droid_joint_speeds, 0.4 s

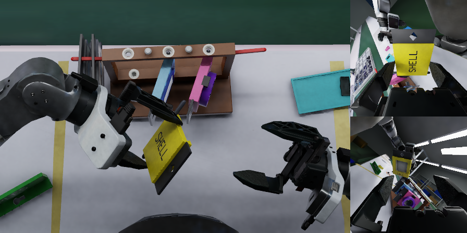R joints -51 -68 82 17 -48 -83 -79, 190 -94 164, 15 92 37, 62 -37 69, 81. L joints -83 74 -80 -6 -46 -34 -63, 201 32 169, -30 -80 -52, -67 57 -47, 72. Camera 87 5 847, 22 1 -98, 0 -100 -1

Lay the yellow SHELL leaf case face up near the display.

[0.08, -0.07, -0.04, -0.17, 0.24, -0.12, 0.19, 0.00, 0.04, -0.27, 0.01, -0.01, -0.04, 0.08, 0.30, 0.63]
